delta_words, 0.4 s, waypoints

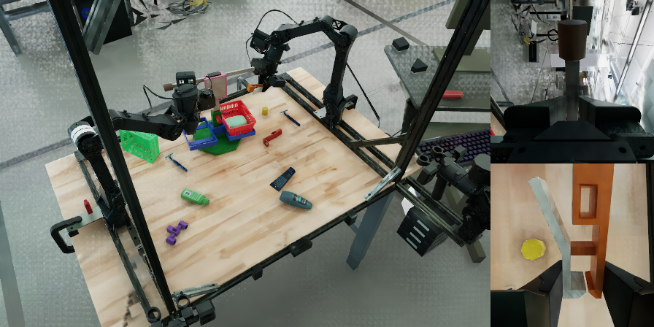R 71 939 1279, -30 95 -14, -49 -3 87, 26. L -194 748 1036, -12 0 99, 0 -100 0, 14. Camera 1036, 0 74 67, 100 0 0

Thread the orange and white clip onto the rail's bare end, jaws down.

R left 1 up 34 near 27 tipnear 8 cw 1 tipleft 16 close 25 L close 14
